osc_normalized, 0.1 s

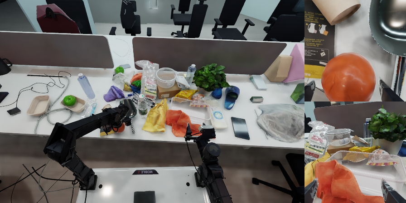R 244 -282 165, 100 7 -2, 6 -99 -10, 88. L 305 181 57, 31 13 -94, 34 -94 -2, 87. Camera -128 -14 840, 63 -3 -78, -3 -100 2

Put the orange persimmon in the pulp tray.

[0.000, 0.000, 0.000, 0.000, 0.000, 0.000, -1.00, 0.007, 0.003, -0.020, 0.000, 0.000, 0.000, -1.00]
